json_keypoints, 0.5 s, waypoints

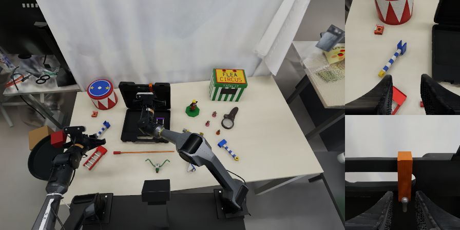R 507 52 206, 98 -8 -17, -8 -100 0, 25. L 259 314 221, 73 4 -68, 7 -100 1, 32. Camera -112 -33 950, 54 -3 -84, -5 -100 0
{"right": {"points": [389.6, 61.6, 226.2, 509.2, 74.2, 205.7, 505.6, 29.8, 205.5]}, "left": {"points": [170.7, 308.7, 302.3, 260.6, 287.7, 221.3, 257.1, 339.7, 220.8]}}

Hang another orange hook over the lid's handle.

{"right": {"points": [374.7, 62.0, 228.6, 494.3, 76.3, 208.1, 490.9, 30.4, 207.8]}, "left": {"points": [170.8, 308.7, 302.3, 260.6, 287.2, 221.3, 257.1, 340.1, 220.7]}}
